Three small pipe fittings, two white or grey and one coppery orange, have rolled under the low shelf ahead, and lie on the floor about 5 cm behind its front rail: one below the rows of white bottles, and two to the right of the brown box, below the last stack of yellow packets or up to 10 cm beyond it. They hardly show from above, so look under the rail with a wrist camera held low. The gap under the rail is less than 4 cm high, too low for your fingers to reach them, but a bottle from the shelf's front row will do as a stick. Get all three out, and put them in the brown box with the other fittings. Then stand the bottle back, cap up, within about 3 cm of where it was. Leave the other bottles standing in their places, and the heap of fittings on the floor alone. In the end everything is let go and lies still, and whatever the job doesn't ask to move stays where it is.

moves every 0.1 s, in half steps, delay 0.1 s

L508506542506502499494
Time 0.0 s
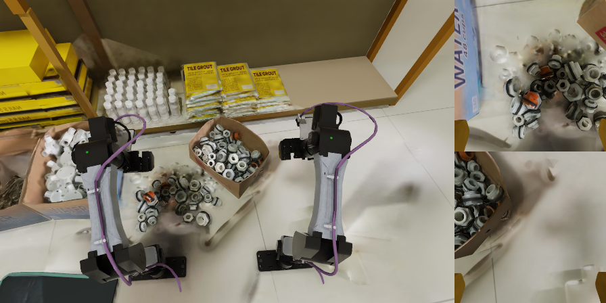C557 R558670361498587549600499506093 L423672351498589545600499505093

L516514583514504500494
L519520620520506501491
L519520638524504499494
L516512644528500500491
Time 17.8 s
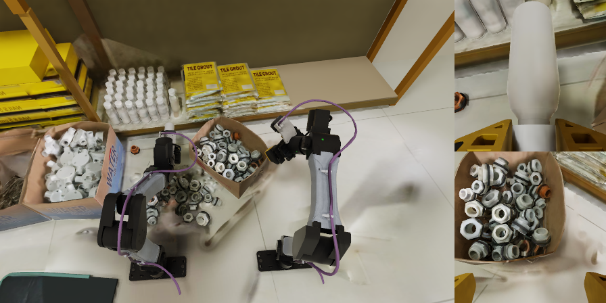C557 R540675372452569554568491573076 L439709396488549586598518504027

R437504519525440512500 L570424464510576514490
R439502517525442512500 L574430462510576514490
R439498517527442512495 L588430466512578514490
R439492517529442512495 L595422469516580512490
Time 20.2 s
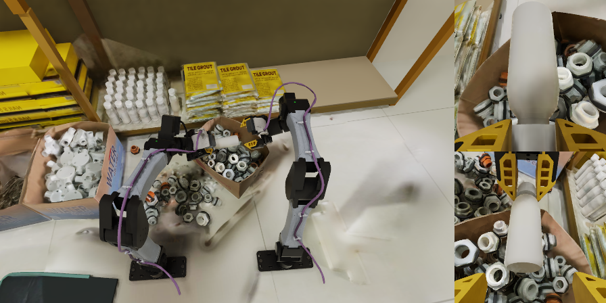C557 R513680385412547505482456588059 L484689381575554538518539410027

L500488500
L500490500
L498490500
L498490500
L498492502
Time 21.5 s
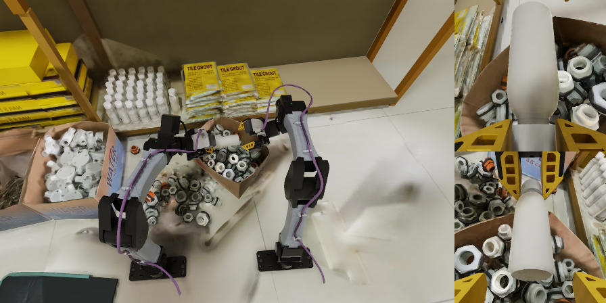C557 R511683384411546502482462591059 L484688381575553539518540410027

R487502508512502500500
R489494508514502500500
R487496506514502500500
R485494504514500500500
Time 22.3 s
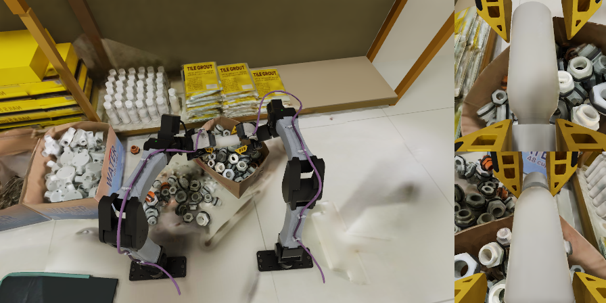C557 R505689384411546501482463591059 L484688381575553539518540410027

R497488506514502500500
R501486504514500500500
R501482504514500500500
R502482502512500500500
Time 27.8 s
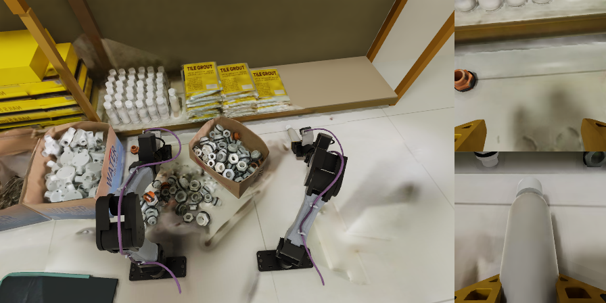C557 R584740422480552583598503522027 L425712395486562577599505514067

R524484558515514492490 L421530527493442493500
R516484541515510494490 L421540519489444492500
R516484533515510494490 L421548513485444492500
R516484529515508494490 L422550511485444492505
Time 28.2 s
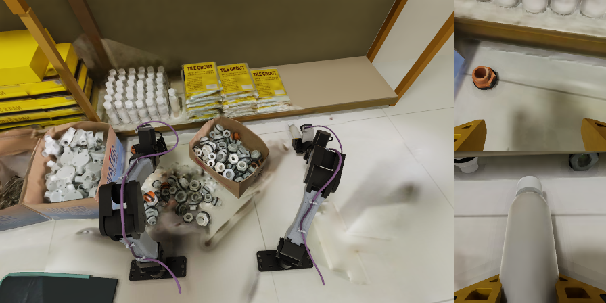C557 R586741427484552584598502517026 L416714400471564571592500538067

R514484526515508494490 L424552509483442491505
R514484526513508494490 L426554506483442491500
R514484526513506494490 L425554503483442491500
R513482524513506496490 L428556498481446493500
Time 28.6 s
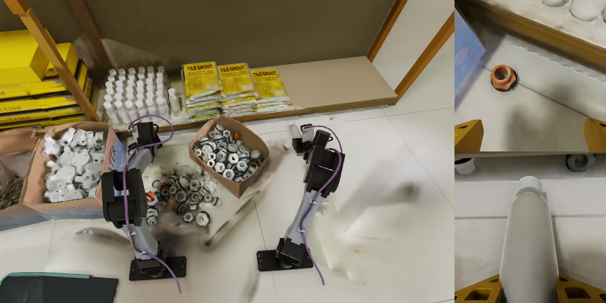C557 R586741427486551585599501516026 L408718404458568560580496560071

R510482518511504495490 L430556494481448493500
R506482513510502497490 L445550490480458495500
R503482510508500497490 L458546484482468497500
R501488506 L471540480482478501500
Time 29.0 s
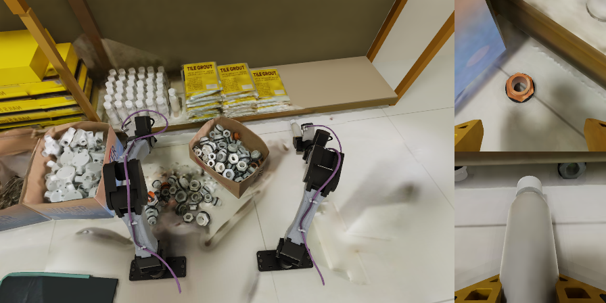C557 R588740429488548587599499514026 L400722407451572549565494575071

R499494504 L477536480483486504500
L480532485485490504500
L480530487485492504500
L482530487485492504500
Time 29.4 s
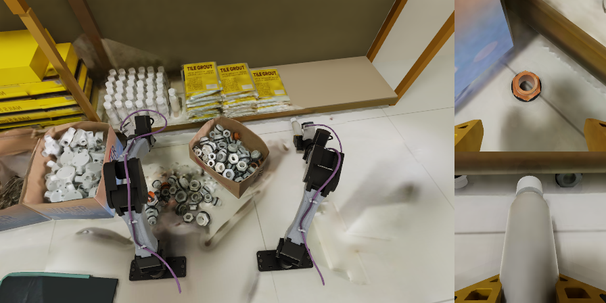C557 R588739430489546588599498514026 L399722406449573545562494578071

L481530489487492504500
L484528488487494504500
L489518490492496503500
L495504495
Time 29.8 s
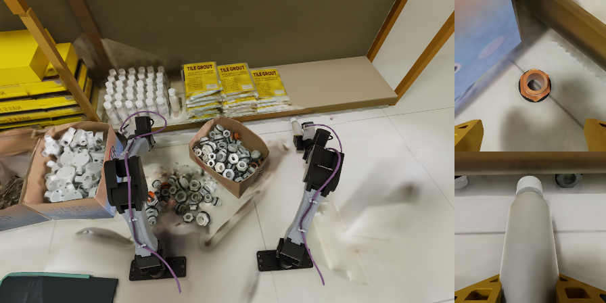C557 R588739430489546588599498514026 L397726405447575540559499580071

L498496502
L500496502
hold
hold
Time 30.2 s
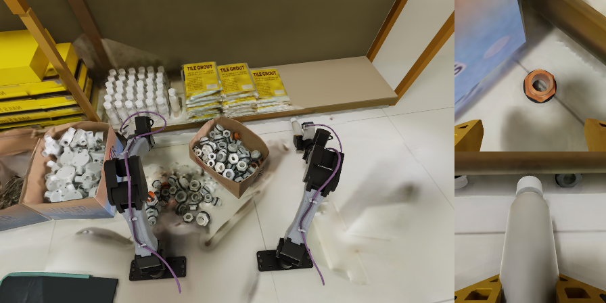C557 R588739430489546588599498514026 L396726404446575539559500581071

hold
R503510505492502499490
R506516511486506498490
R499518522486510500490
R494520527486516500490
R486518538492518501490
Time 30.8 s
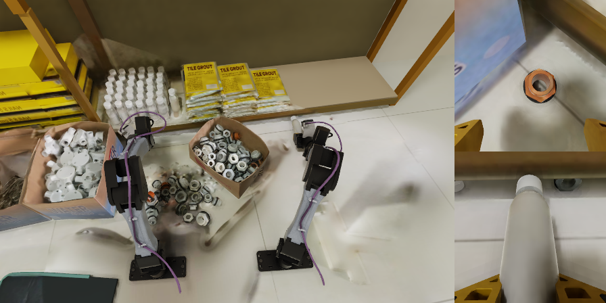C557 R588738433489548587599499513026 L396726404446575539559500581071

R480514556498524500490
R477500575505532497490
R476482594513540496490
R500500500500500500490 L500500500
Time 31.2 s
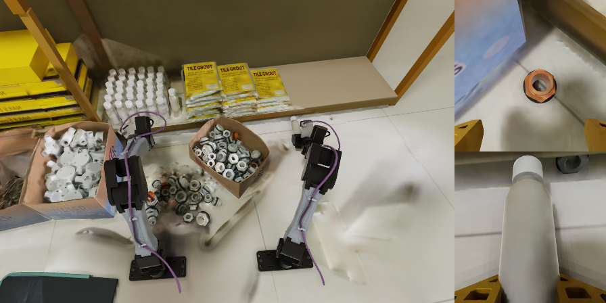C557 R588742433491555583600503509027 L396726404446575539559500581071

R500500500500500500490
R495496493
R497496493
R497496492
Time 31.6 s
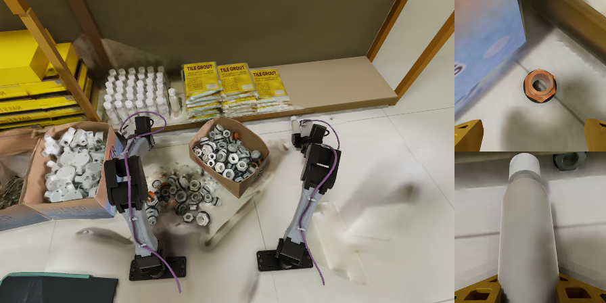C557 R588743433493556582600502507027 L396726404446575539559500581071

R497494490
R496494487
R498494488
R499492478
R500492470
R501490466
R501490466
R505492466486496498490
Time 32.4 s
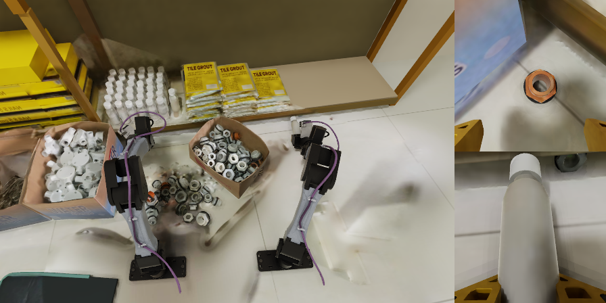C557 R587742433492555583600502508027 L396726404446575539559500581071

R511494467479494493490
R511494467479494495490
R517496468473494492490
R521496467467492491490
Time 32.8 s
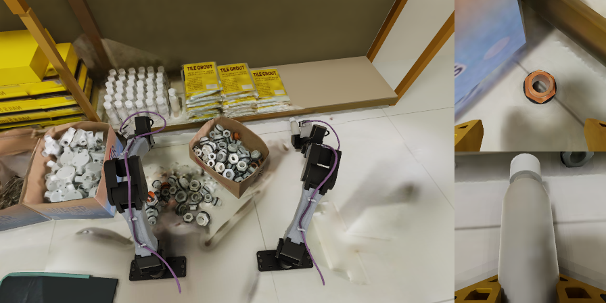C557 R587743432491559581599500511027 L396726405446575539559500581071

R521496467473494492490
R518496470481498493490
R512502469484500496490
R512496475490502497490
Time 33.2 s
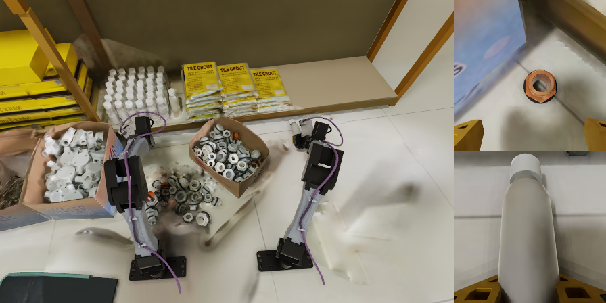C557 R588743430489566574599499515026 L396726404446575539559500581071

R513492480492502497490
R513492480492504497490
R513492480492504497490
R510492483494504499490
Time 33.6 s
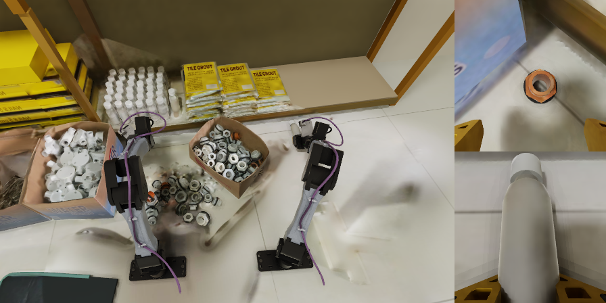C557 R588743429489567573599499516026 L396726404446575539559500581071

R508494489
R503496494
hold
hold
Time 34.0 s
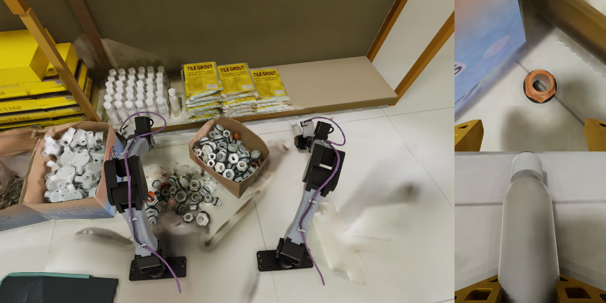C557 R590742427491569572599499514026 L396726404446575539559500581071

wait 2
R492500515498500498490
R486504530496500497490
R486502542496504499490
R482504554498506500490
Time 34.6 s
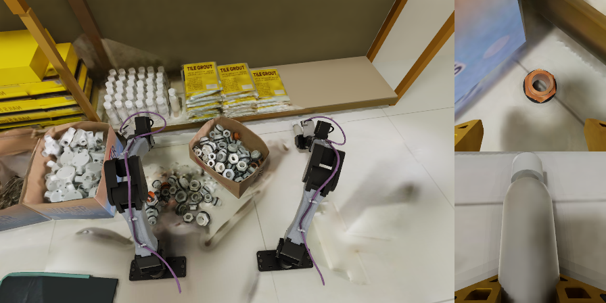C557 R590741428493570571599497513026 L396726404446575539559500581071

R476520557499508504490
R476540553495512507490
R475544561497514508490
R470532581505516505490
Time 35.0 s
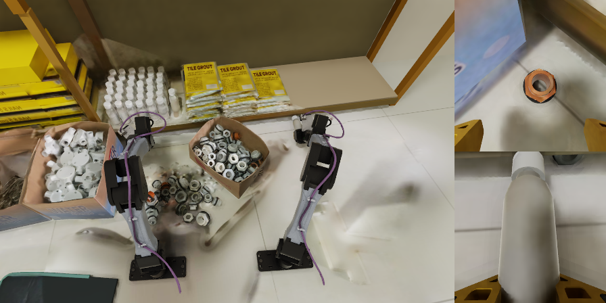C557 R589739433495572570599497510026 L396726404446575539559500581071

R467514600514524502490
R469506601514532502490
R493508590512542504490
R511508580512546504490
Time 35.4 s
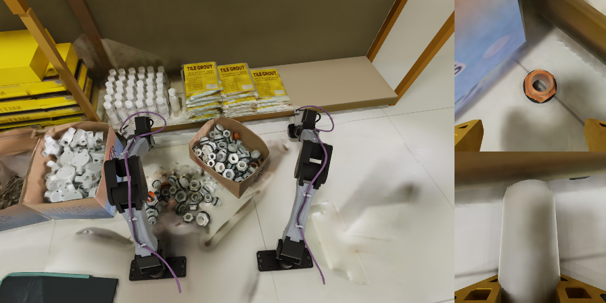C557 R584741443503571570600497500027 L396726404446575539559500581071

R541508554510548503490
R564508533508548503490
R572508518508546503490
R572508516508546501490
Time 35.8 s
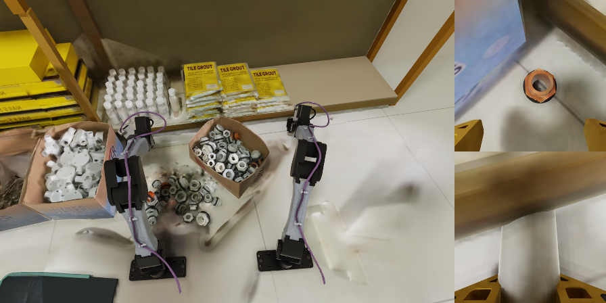C557 R586741449515571569598497481027 L396726404446575539559500581071

R579508511508550501490
R585508510508554499490
R573510511508558499490
R561510511508558499490
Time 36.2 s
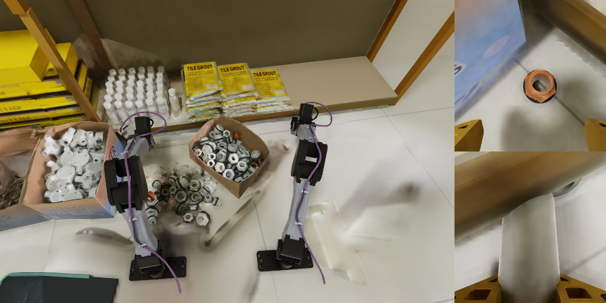C557 R595741449528571565593497462027 L396726404446575539559500581071

R557510508508560499490
R554512506508560499490
R564512491508560497490
R572514478508556497490
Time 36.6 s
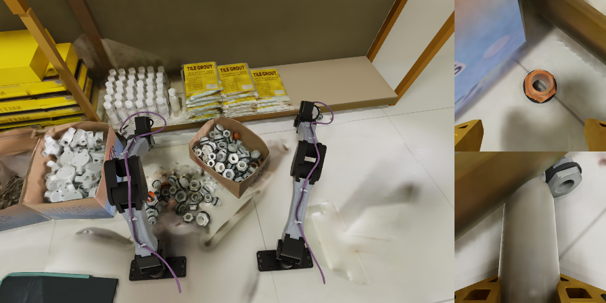C557 R602740448543571556581498441027 L396726404446575539559500581071

R574514464507542497490
R571516458507530497490
R542512462507520497490
R508490475509512495490
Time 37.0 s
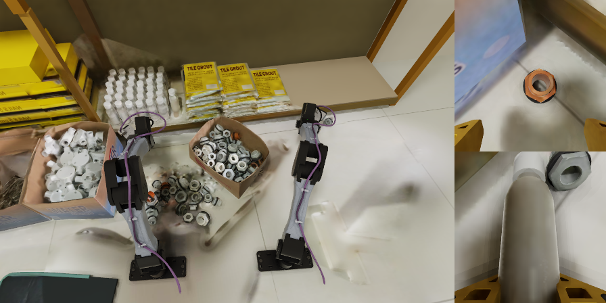C557 R610743443552570548570497429027 L396726404446575539559500581071

R472484486508492497490
R454484493510476497490
R439484499510462497490
R430484510512454498490
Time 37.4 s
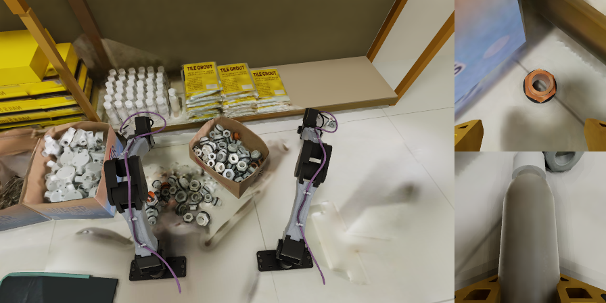C557 R609743435552571548571496430027 L396726404446575539559500581071

R425484517512448498490
R421484519512444498490
R421484517512444500490
R419484515512442500490
